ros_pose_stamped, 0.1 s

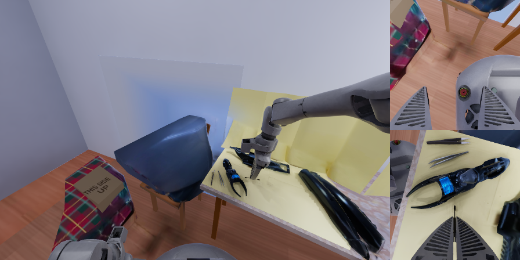R 441 -273 39, 1 6 -100, 97 -25 0, 2. L 169 283 -166, 32 0 -95, 0 -100 0, 119. Base. Camera -118 24 627, 87 -1 -50, 0 -100 1
right_pose: {position: {x: 0.4414, y: -0.2729, z: 0.0388}, orientation: {x: -0.789, y: -0.614, z: -0.024, w: 0.020}}
right_gripper: {position: 0.0020}
left_pose: {position: {x: 0.1689, y: 0.2827, z: -0.1658}, orientation: {x: 0.987, y: 0.002, z: 0.164, w: 0.002}}
left_gripper: {position: 0.1185}
base: {forward: 0.0000, left: 0.0000, turn_left: 0.000}

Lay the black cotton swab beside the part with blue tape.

right_pose: {position: {x: 0.4412, y: -0.2726, z: 0.0345}, orientation: {x: -0.789, y: -0.614, z: -0.024, w: 0.019}}
right_gripper: {position: 0.0000}
